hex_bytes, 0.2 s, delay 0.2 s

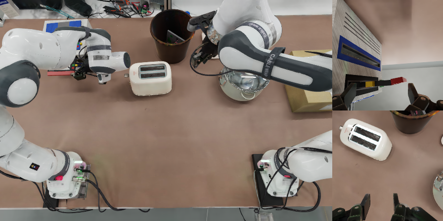R 133 679 457, -20 98 6, 84 14 52, 41. L -489 894 576, -88 44 17, -20 -2 -98, 83. Camera 1061, -1 94 35, 100 1 0

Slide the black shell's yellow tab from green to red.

8008008008008008008798098017FC80480580906E
